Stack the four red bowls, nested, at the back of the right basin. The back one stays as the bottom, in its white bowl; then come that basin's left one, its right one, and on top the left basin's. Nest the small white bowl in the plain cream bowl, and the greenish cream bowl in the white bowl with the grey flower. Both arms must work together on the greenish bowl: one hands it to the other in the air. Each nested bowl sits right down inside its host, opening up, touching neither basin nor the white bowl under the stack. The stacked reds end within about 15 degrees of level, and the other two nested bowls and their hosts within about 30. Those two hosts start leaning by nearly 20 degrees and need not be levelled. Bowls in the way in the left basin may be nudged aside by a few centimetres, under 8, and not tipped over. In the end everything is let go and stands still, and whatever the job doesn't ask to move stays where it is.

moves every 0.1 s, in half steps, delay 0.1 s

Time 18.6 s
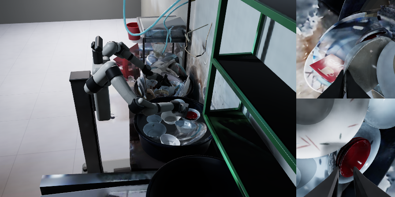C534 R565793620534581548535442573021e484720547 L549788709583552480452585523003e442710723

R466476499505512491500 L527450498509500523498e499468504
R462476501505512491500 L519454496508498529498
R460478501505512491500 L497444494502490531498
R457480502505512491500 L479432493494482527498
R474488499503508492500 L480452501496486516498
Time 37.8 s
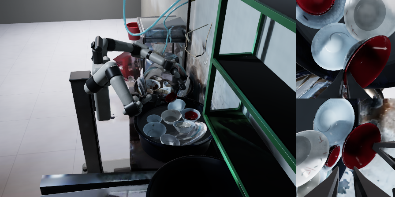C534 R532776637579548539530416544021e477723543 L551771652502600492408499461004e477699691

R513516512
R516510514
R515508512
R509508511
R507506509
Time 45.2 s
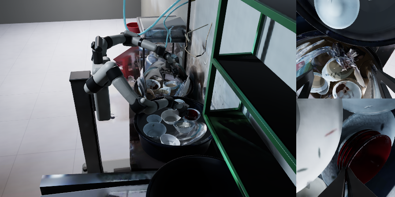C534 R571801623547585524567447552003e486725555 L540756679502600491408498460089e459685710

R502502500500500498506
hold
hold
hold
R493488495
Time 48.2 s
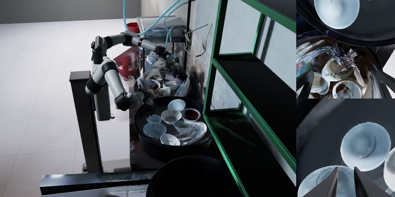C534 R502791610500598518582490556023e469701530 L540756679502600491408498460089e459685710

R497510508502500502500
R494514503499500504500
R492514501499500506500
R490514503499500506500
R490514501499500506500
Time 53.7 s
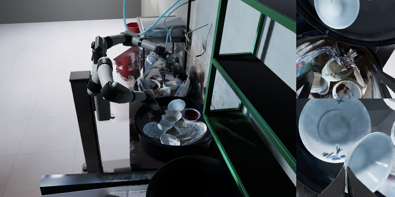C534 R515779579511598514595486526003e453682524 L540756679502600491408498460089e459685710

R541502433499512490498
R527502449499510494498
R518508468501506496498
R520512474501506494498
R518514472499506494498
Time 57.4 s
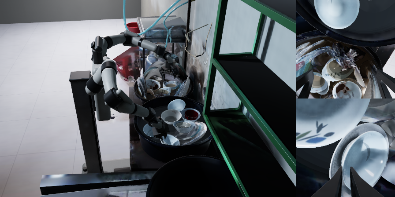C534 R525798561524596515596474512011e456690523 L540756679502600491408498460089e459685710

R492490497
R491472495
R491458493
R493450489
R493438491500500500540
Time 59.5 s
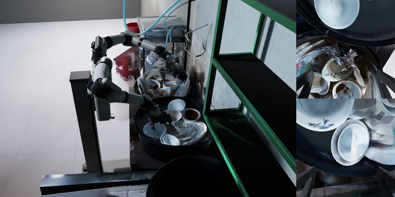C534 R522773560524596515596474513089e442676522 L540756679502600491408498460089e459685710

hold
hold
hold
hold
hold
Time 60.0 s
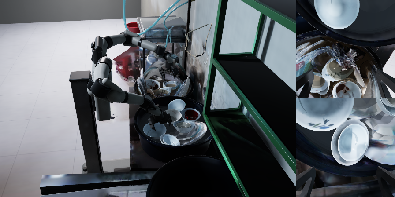C534 R522773560524596515596474513089e442676522 L540756679502600491408498460089e459685710

hold
hold
hold
hold
hold
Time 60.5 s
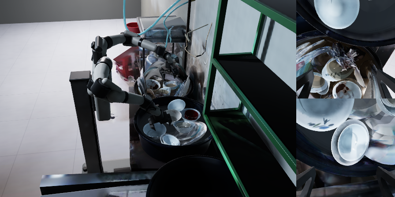C534 R522773560524596515596474513089e442676522 L540756679502600491408498460089e459685710

done
